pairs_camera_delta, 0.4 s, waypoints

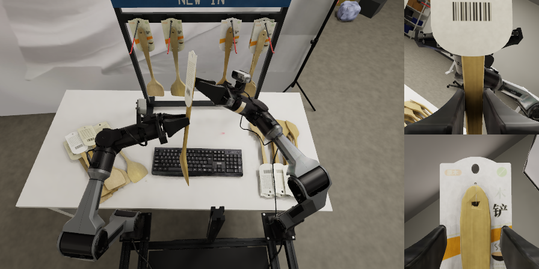R -10 -140 605, -84 -31 -46, -31 -43 85, 49. L -53 -43 643, 95 -29 10, 23 46 -85, 18. Camera 1016, 0 -51 -86

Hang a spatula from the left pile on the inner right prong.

R: position x=-8 y=-4 z=-5 rotation rx=-0.1 ry=+0.6 rz=+0.9 grip=+1 | L: position x=+0 y=+0 z=+0 rotation rx=-0.1 ry=+0.0 rz=+0.0 grip=-18
